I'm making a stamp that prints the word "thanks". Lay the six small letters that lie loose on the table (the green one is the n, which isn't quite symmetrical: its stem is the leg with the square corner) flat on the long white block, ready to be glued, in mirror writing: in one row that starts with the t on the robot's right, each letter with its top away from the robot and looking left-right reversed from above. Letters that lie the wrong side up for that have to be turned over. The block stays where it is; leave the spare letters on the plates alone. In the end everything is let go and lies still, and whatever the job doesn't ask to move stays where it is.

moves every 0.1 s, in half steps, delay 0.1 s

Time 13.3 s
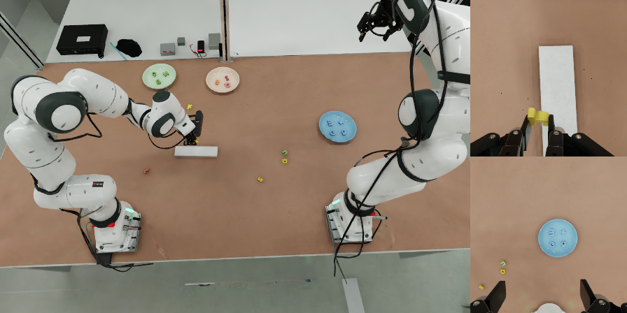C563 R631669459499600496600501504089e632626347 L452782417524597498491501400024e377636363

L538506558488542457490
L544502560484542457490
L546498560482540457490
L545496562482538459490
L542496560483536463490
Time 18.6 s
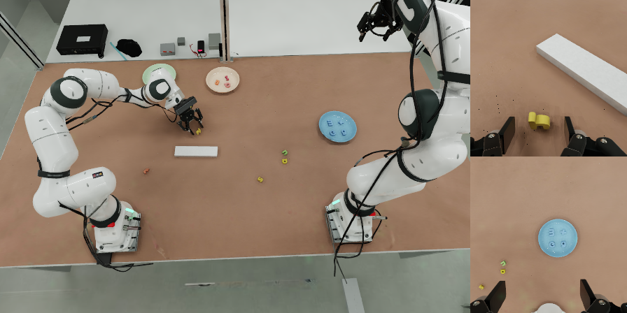C563 R631669459499600496600501504089e632626347 L454794439549571449427500431069e351680400

L496480496523500523514
L496482492533500531500
L496488488538500538500
L493494486540500542500
L487500487542500544500
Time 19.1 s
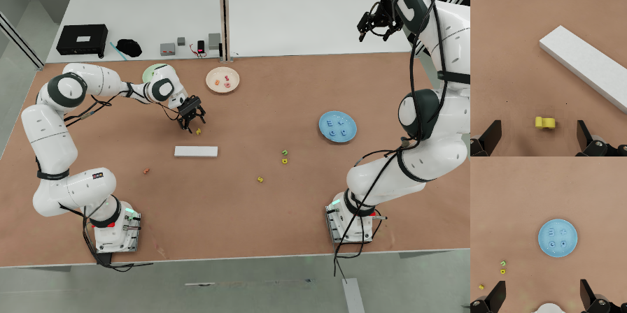C563 R631669459499600496600501504089e632626347 L455791440538583460427501431089e356671397

L482502493542500542500
L482502495542500542500
L482500497542498540500
L482500499542498540500
L484498499542498538500
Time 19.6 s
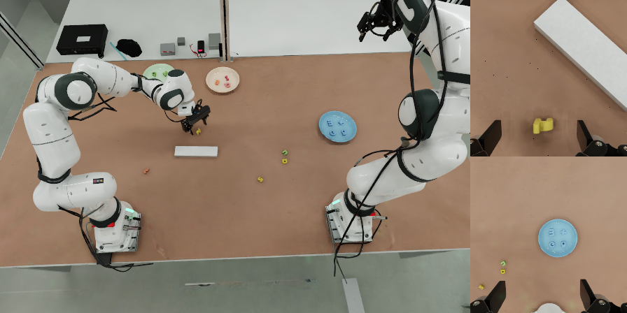C563 R631669459499600496600501504089e632626347 L455791439514598484427499432089e371656389

L486498499542498538500
L488496500543500536500
L490496500541500536500
L490496500541500536500
L486498499538498538500
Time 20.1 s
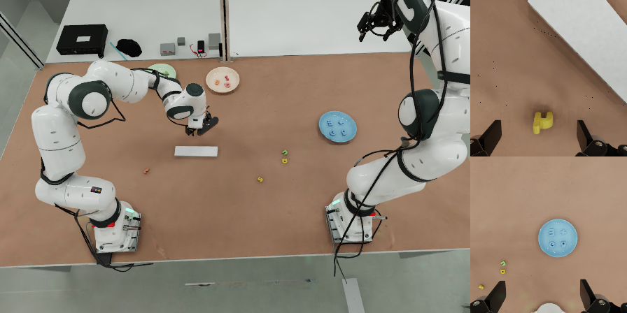C563 R631669459499600496600501504089e632626347 L455791439490599511427500432089e387650380

L486498499538498538500
L488504502538498538500
L494510506537500534500
L496512508525500525500
L500520508521500523500
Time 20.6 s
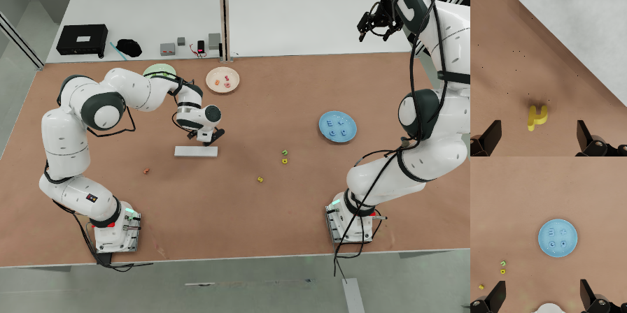C563 R631669459499600496600501504089e632626347 L454790438469588535427501432089e399649374

L498530512521498523500
L498538512521498523500
L504542508519498523500
L506542504515500521500
L506538506513500519500
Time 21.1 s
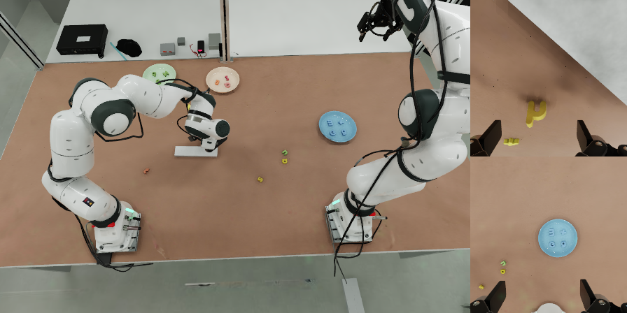C563 R631669459499600496600501504089e632626347 L453790438457577547427502431089e406652372

L504534508509500514500
L502532508508500510500
L500528508504500508500
L498526508502500506500
L498526506
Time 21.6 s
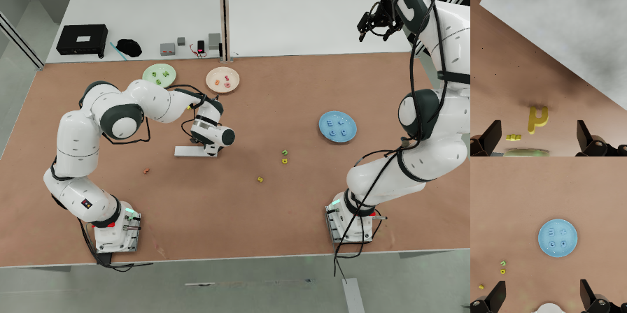C563 R631669459499600496600501504089e632626347 L454792438453572552427502432089e411655372

L500524506
L500524502
L502518500
L502510500
hold
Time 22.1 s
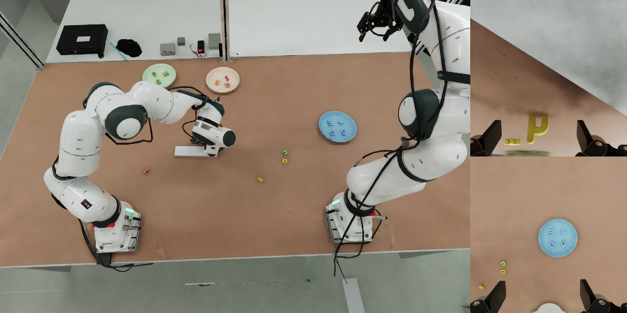C563 R631669459499600496600501504089e632626347 L453795439452571552427500432089e412658373

L500496502
L498494500
L498494500
L498494498
L498494498
L498494498
L498494498
L498494498
L498494498
L498494500500500500460
